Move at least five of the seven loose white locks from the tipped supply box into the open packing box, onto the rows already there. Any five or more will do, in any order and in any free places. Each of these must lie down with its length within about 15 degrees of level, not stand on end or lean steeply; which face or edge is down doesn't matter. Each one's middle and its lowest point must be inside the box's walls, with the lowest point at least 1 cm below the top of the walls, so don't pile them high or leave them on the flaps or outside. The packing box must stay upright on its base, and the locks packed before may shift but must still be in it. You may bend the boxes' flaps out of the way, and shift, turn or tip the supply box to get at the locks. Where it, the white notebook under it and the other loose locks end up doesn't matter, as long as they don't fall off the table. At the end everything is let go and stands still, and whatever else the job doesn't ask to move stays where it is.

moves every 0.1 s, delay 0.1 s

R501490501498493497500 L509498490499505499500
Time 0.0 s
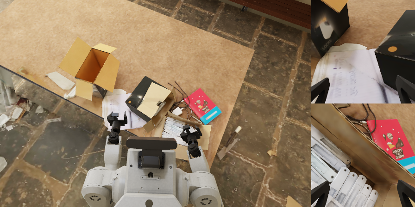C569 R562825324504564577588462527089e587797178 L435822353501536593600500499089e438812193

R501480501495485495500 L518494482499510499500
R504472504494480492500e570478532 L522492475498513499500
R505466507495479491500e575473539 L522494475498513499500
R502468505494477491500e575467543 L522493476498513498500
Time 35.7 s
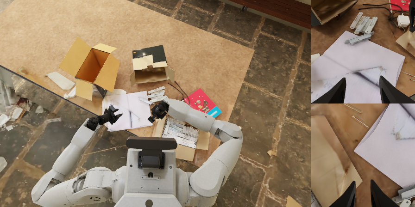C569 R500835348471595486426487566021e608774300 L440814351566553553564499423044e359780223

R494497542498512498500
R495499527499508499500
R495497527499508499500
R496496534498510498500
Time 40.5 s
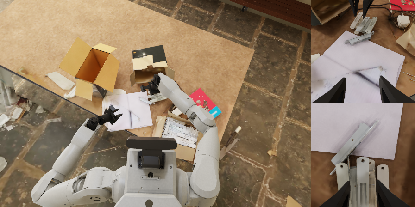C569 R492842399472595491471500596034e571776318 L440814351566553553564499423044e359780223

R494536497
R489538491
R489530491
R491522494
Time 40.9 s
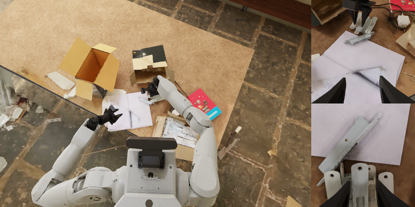C569 R490853399472596492471500596034e567779317 L440814351566553553564499423044e359780223

R495512497500499500466
R498505499500499500466
R499501500500500500478
R499501500500500500478
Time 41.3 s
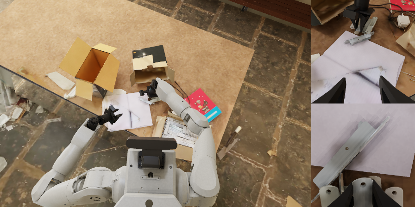C569 R488858397472595491470500595022e564781316 L440814351566553553564499423044e359780223

R499501499500500500478
R503489501
R506477502
R511461505
R516451510
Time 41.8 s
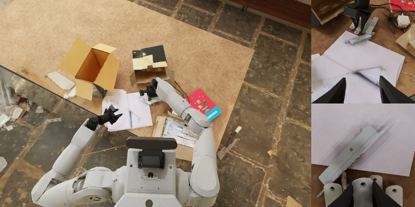C569 R489854396472595490469501595022e566779316 L440814351566553553564499423044e359780223

R512450509
R506455506
R500475501
R499491500e500501499
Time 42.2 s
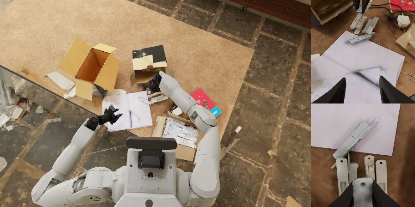C569 R493836399472596491470500595022e574774319 L440814351566553553564499423044e359780223

Re498504498
R499504496
R498504496
R498502497
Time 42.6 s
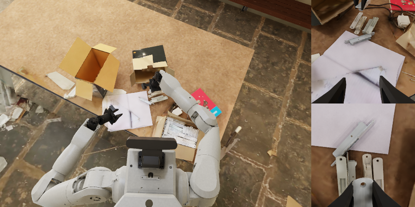C569 R493834400472596492470499595022e574774319 L440814351566553553564499423044e359780223

R498500499
R498500499
R498500499
R498500499
R498500499
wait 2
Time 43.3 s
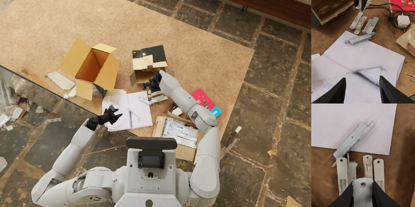C569 R493835400472596492470499595022e574774318 L440814351566553553564499423044e359780223

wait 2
R500499485501496500490
R498498470501492500490
R499499461501491499490
R506503478500496499490
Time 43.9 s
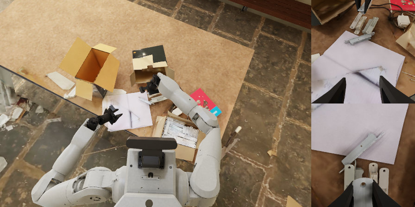C569 R489833392472595491462498593022e577775317 L440814351566553553564499423044e359780223

R508502479500496499490
R504499473501493500490
R502497465502491500490
R503499478501495500490
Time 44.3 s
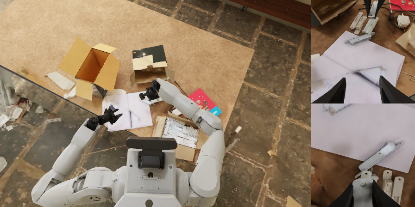C569 R489833381473596489454497589022e583777314 L440814351566553553564499423044e359780223

R504502477500495499490
R503501472501493499490
R502498465502491500490
R502500477501494500490
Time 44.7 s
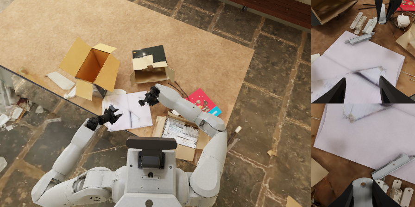C569 R489833370475596488446497584022e588778311 L440814351566553553564499423044e359780223

R505501478501495500490
R506500473501493500490
R506498465501491500490
R508500463501491499490
